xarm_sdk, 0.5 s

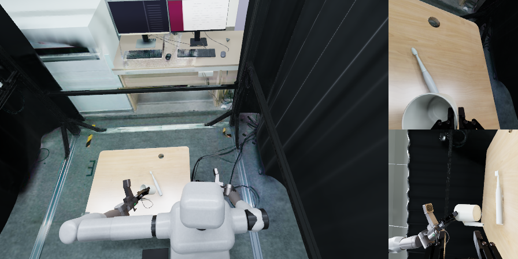R 334 18 142, 26 95 15, 6 14 -99, 43. L 297 343 173, 68 -42 -60, -6 -85 53, 6. Camera -128 26 1499, 56 -2 -83, -6 -100 -1
right.set_servo_cartesian([334.1, 17.7, 141.6, -81.3, -1.3, -15.5])
right.set_gripper_position(517)
left.set_servo_cartesian([297.5, 343.2, 173.3, 138.6, -37.5, 23.9])
left.set_gripper_position(73)

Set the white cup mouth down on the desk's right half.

right.set_servo_cartesian([318.3, 23.6, 129.2, -79.5, -3.2, -18.2])
right.set_gripper_position(507)
left.set_servo_cartesian([318.9, 272.7, 192.4, 116.5, -29.3, 42.7])
left.set_gripper_position(0)
